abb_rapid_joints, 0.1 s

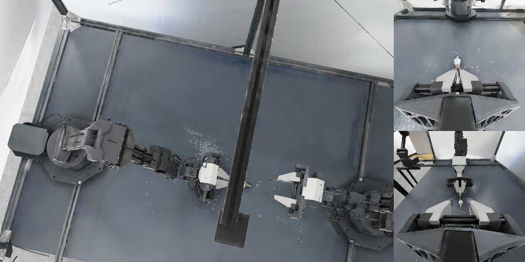R joints -3 -9 76 -2 -53 0, 7 -147 116, 0 96 -27, 100 0 0, 39. L joints 0 28 37 -1 -38 1, 6 -28 13, 3 -89 -46, -100 -3 0, 4. Camera -135 39 1444, 19 4 -98, 21 -98 0
T_ROB_R: MoveAbsJ [-3.5,-9.0,76.1,-1.7,-52.5,0.0], vmax, fine, tool0;
T_ROB_R: g_MoveTo 39.2;
T_ROB_L: MoveAbsJ [0.4,27.8,37.1,-0.8,-37.6,0.8], vmax, fine, tool0;
T_ROB_L: g_MoveTo 3.8;

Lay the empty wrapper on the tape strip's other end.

T_ROB_R: g_MoveTo 39.6;
T_ROB_L: MoveAbsJ [0.4,27.7,37.2,-0.9,-37.5,0.8], vmax, fine, tool0;
T_ROB_L: g_MoveTo 28.4;
